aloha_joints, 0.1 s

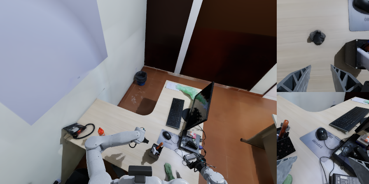R joints 6 50 -32 -120 51 6 34, 254 -400 218, 77 30 -56, 37 -93 1, 82. L joints 21 -61 -12 -112 -149 36 89, 372 -9 212, 26 -10 -96, -42 -91 -2, 31. Camera -58 8 1298, 68 2 -73, 3 -100 0
[0.365, -1.065, -0.205, -1.954, -2.605, 0.635, 1.558, 0.37, 0.096, 0.878, -0.562, -2.102, 0.896, 0.097, 0.589, 1.00]

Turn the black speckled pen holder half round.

[0.277, -1.177, -0.123, -1.862, -2.680, 0.588, 1.543, 0.36, 0.096, 0.878, -0.562, -2.102, 0.896, 0.097, 0.589, 1.00]
